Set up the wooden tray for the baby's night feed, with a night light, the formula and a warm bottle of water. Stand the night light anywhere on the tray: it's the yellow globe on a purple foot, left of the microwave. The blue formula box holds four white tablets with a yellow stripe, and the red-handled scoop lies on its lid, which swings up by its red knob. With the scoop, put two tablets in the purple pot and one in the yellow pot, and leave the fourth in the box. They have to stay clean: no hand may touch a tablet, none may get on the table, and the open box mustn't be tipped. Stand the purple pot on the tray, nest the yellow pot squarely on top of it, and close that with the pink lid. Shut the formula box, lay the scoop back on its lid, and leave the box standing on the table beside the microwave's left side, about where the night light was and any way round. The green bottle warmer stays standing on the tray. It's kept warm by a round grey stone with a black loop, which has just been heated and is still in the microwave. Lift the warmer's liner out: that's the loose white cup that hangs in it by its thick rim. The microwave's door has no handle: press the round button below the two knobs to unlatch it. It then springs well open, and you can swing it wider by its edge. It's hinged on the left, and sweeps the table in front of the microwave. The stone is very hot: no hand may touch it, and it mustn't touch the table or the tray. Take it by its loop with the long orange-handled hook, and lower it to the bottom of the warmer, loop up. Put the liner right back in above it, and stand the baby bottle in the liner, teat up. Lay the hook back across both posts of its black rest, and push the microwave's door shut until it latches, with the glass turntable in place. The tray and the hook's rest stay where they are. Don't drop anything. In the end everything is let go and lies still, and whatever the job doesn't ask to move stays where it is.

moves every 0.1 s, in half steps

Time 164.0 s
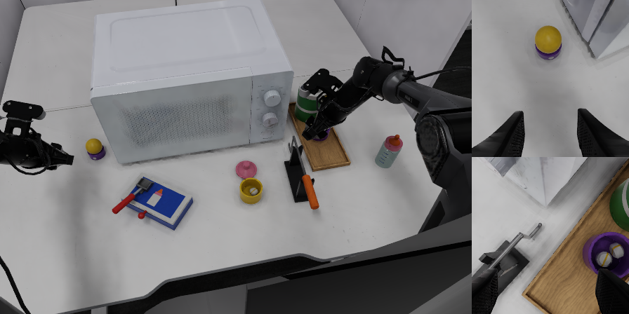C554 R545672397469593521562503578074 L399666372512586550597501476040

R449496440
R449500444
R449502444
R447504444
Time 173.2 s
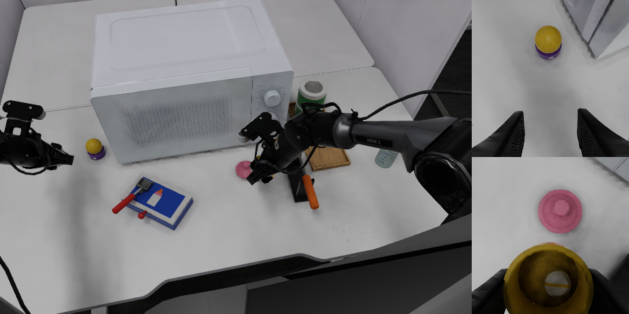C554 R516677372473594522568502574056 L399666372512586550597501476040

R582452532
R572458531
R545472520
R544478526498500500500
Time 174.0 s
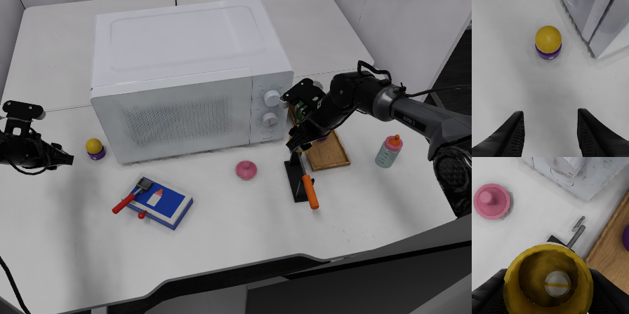C554 R536666385475594524570500572056 L399666372512586550597501476040

R540504548
R546504561494502501500
R533504542
R531508544
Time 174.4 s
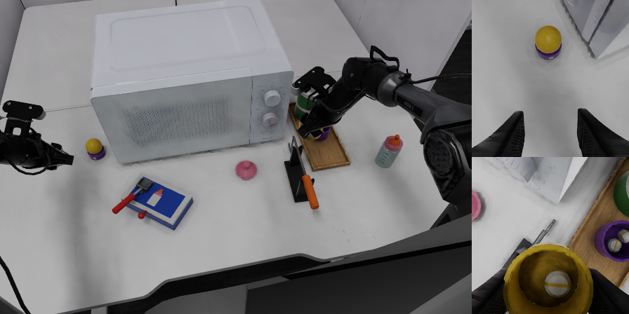C554 R542666393475594524571501571056 L399666372512586550597501476040

R534512553496500499500
R539512566
R529510546
R529512546
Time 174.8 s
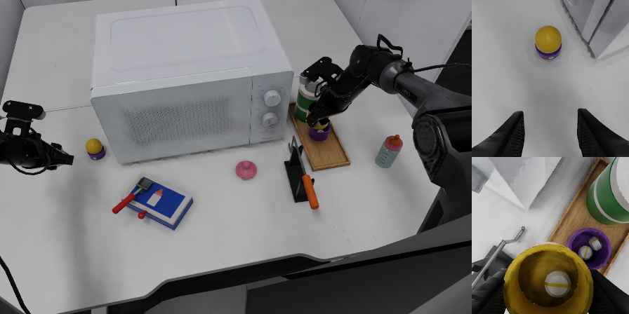C554 R548667403476594524571500570056 L399666372512586550597501476040

R532514552496502501500
R536514561
R527512543
R516526525
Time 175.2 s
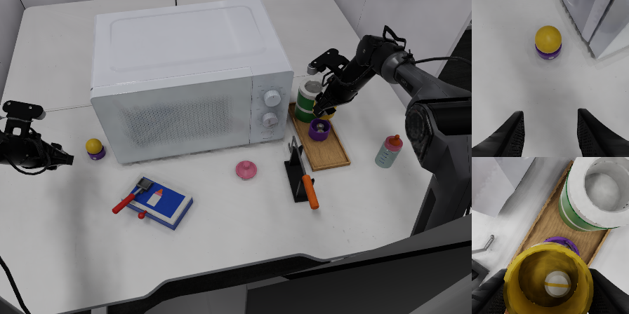C554 R554669413477594524572500569056 L399666372512586550597501476040

R508538514
R504542511
R504538513
R504530511
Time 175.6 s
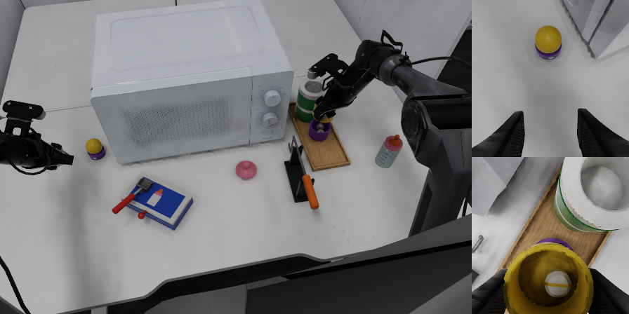C554 R555675414476595522572501570056 L399666372512586550597501476040

R501528506
R500526502
R498526500
R499530496
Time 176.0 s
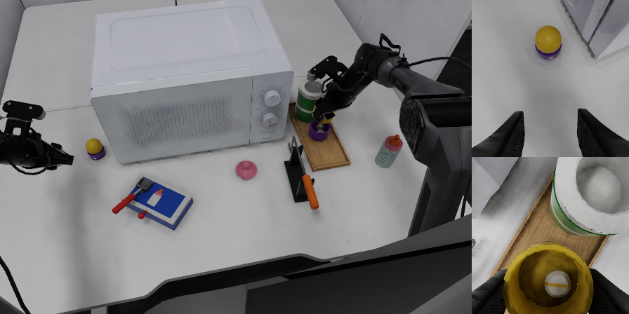C554 R555677416476594523572501570056 L399666372512586550597501476040

R499530496
R499526494
R499520494
R499514494
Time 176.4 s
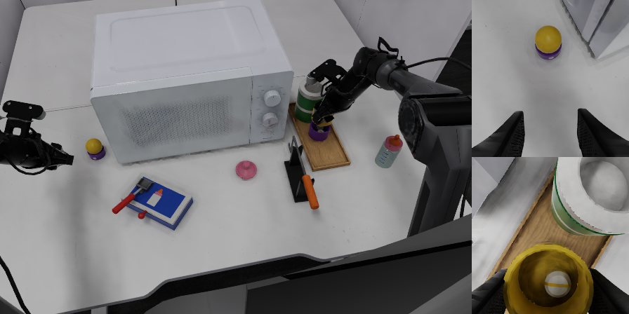C554 R555679416476594523572501570056 L399666372512586550597501476040

R499512494
R499512496
R499512496
R501512496
R501508496
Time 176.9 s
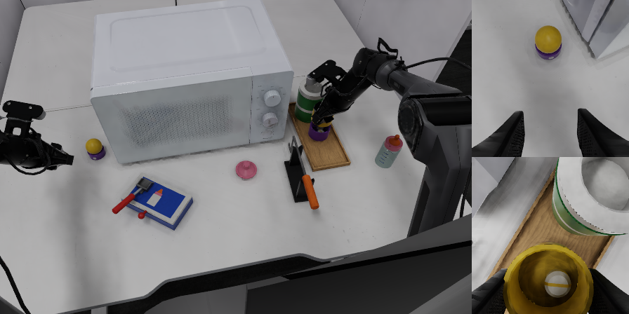C554 R555680415476594523572502570056 L399666372512586550597501476040

R501508496
R499508496
R501508496
R499508496
R499508496
R499508496
R499506496
R499506496
R500506498
R500506498
R500506498
R500504498
R500504498
R500504498
R500504498
R500504498
R500504498
R500504498
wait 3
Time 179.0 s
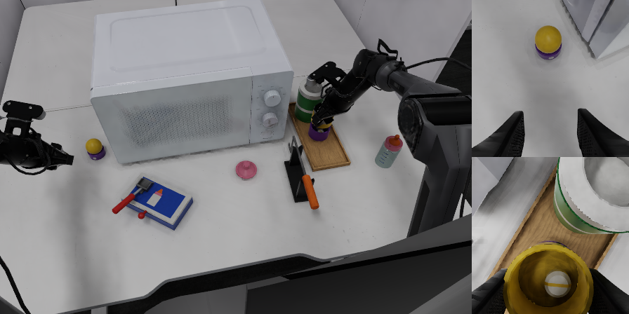C554 R555681415476594522572502570056 L399666372512586550597501476040

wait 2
R500506498
R500512498
R500512498
R500512500
R500512502
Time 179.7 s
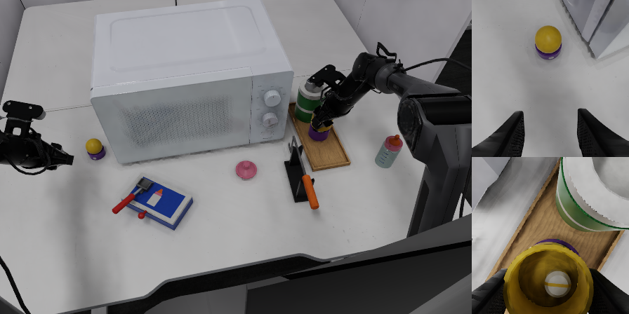C554 R555683414476595521572503570056 L399666372512586550597501476040

R500510502
R500512502
R500514502
R500510502
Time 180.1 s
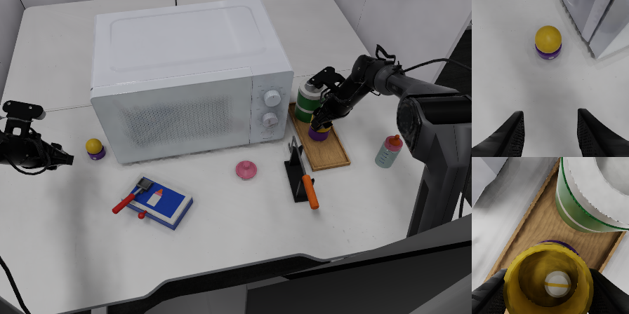C554 R555684415475594522572503570056 L399666372512586550597501476040

R500500500
R500500500
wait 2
R498498500
R498496500498502502500
R498496500
R498496500
R498502500
R498506500
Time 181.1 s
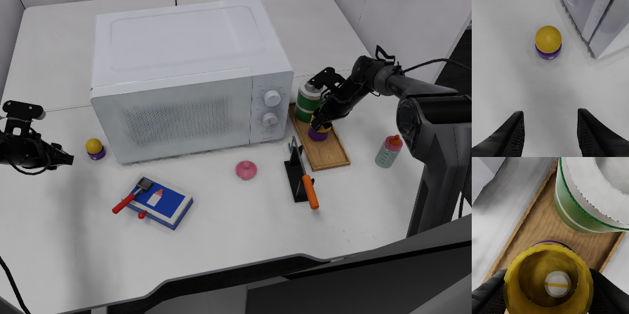C554 R555685415475594522572503569056 L399666372512586550597501476040

R498512502
R500516502
R500512502
R500508500
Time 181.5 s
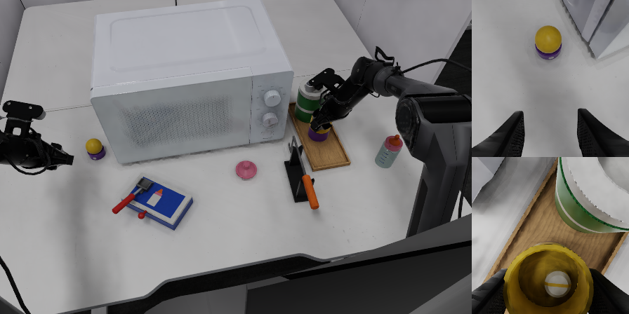C554 R555686415475594522572503569056 L399666372512586550597501476040

R500508500
R500508500
R500508500
R500508500
R500508500
R500500500
hold
R500500498
R500498498
hold
R500498498500500500519
R500498498500500500519
R500498498500500500510
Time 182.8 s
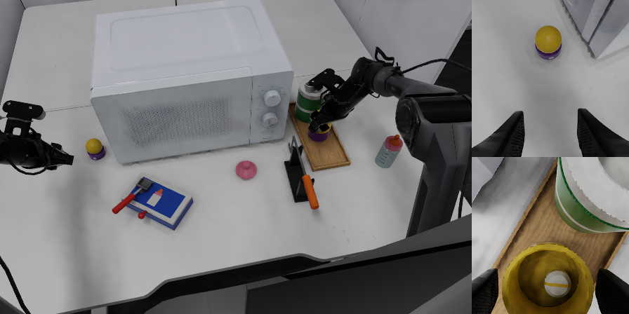C554 R555686415475594522572503569073 L399666372512586550597501476040

hold
hold
R500496498
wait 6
R505482497
R508468491
R510438475
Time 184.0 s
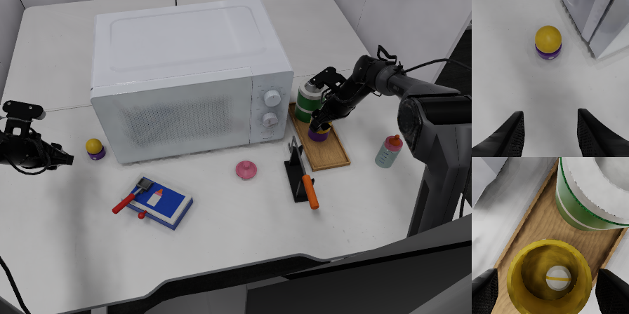C554 R555683414474594522572504569074 L399666372512586550597501476040

R513414462
R493432444500500500495
R473460432500500500495
R459486430500502500492
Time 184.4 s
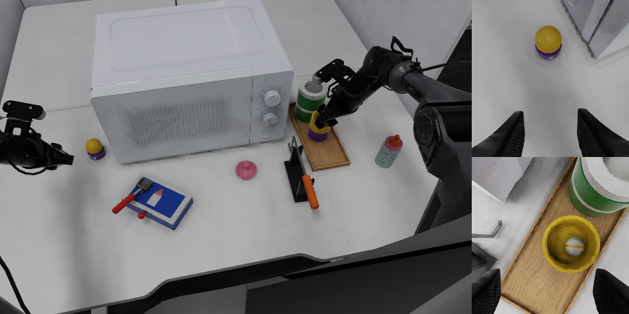C554 R554672405474594522573504569068 L399666372512586550597501476040

R449498432502500500492
R446498436504500501492
R446498438504500501492
R441500443506502503492
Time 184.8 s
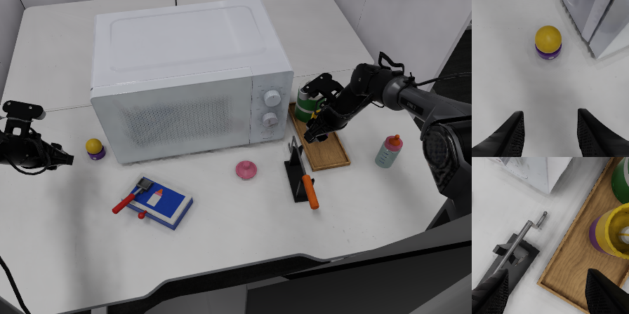C554 R546672394473594522572504569058 L399666372512586550597501476040

R438502447506502503492
R436502450506502501492
R430504459506502501492
R425506467506502503492
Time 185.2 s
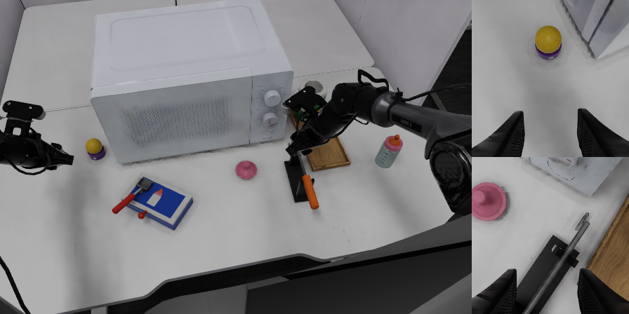C554 R536672384472593524573504569046 L399666372512586550597501476040

R422508472506502503494
R418508480508502503500
R415510485508502503500
R417514490506502503500
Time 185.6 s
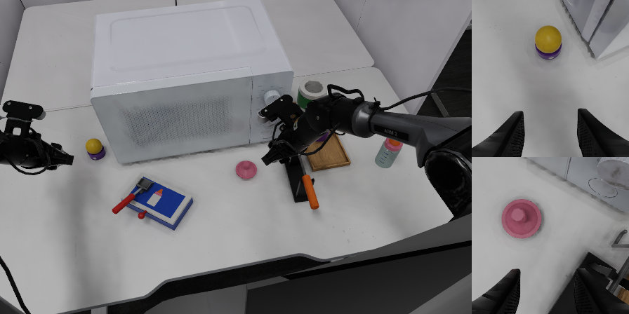C554 R521674379471592527573503568041 L399666372512586550597501476040

R442512496
R450516508
R455518514
R455522516506500503500
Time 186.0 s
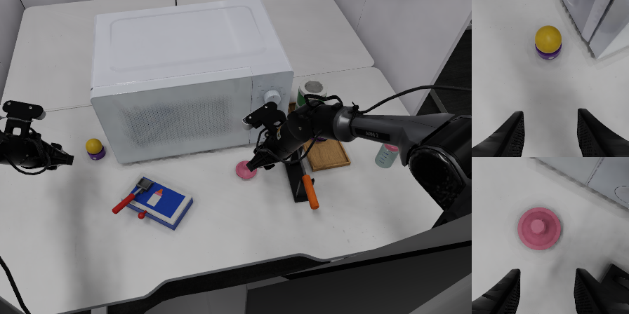C554 R515677378471592527574503567041 L399666372512586550597501476040

R457518513506498503500
R463514512506498503500
R472508511506498501500
R478508512
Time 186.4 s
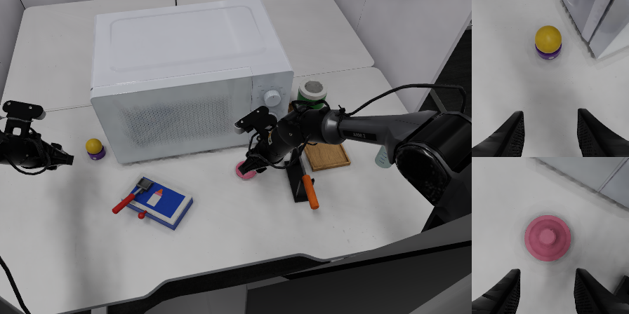C554 R511681379471592528574503567041 L399666372512586550597501476040

R481508515
R481510515
R481512515
R481512515
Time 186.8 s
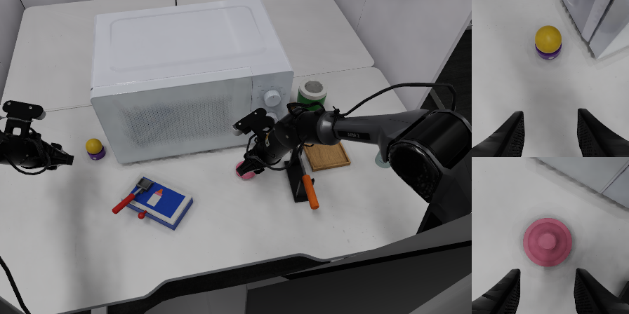C554 R510683379472592528574502567041 L399666372512586550597501476040

R483506513
R484500511
R486498510
R486496510
R486496508
R486496508
R488498508
R488498508
R488498508
R488498508
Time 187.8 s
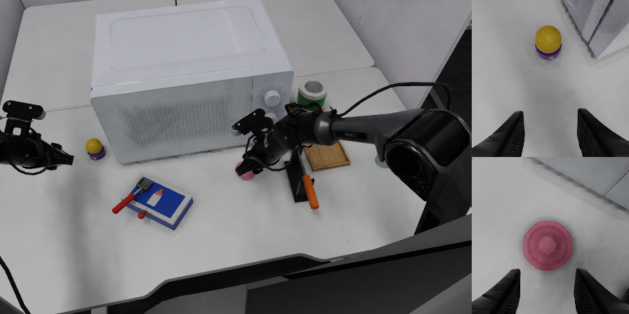C554 R509684380471592528574502567041 L399666372512586550597501476040

R488498508
R489496506
R493496505
R496498501
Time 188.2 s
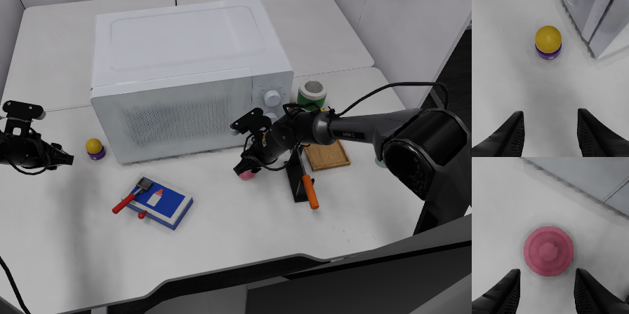C554 R508684381471591529574502568041 L399666372512586550597501476040

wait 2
R495512505
R490524510
R487532514
R487534516
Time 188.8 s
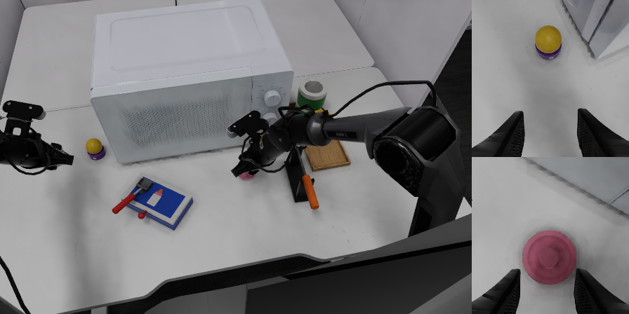C554 R507688382471591529573502568041 L399666372512586550597501476040

R489528516
R489524514
R492518511
R494514509
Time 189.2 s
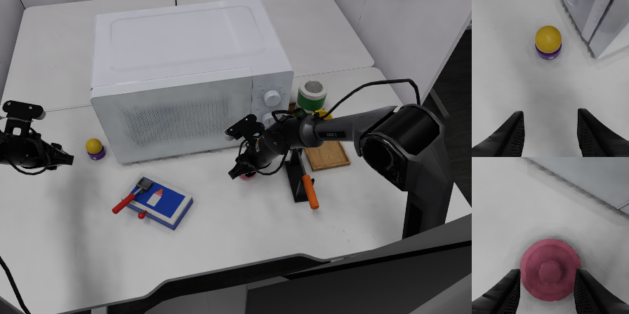C554 R505692384471591529573502568041 L399666372512586550597501476040

R496514510
R496514510
R496514510
R496510510
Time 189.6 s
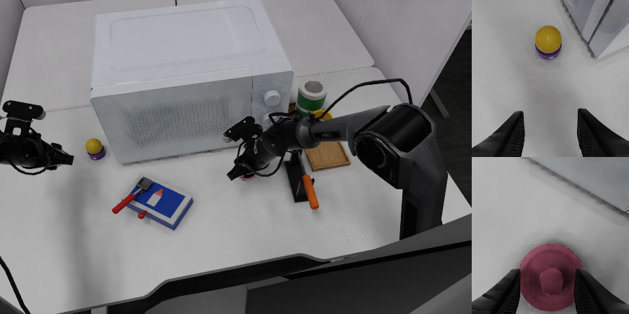C554 R504695385471591529573502568041 L399666372512586550597501476040

R499504508
R501500506
R501500504502502502495
R501500504500502502495
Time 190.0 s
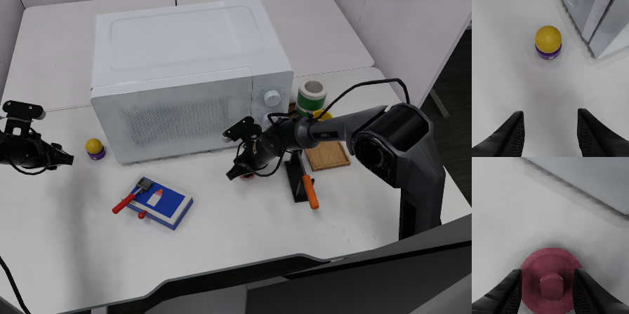C554 R503695385470591529573502568037 L399666372512586550597501476040

R504500503500502502492
R504502501500502500492
R504502501500500500492
R504502499498502500492
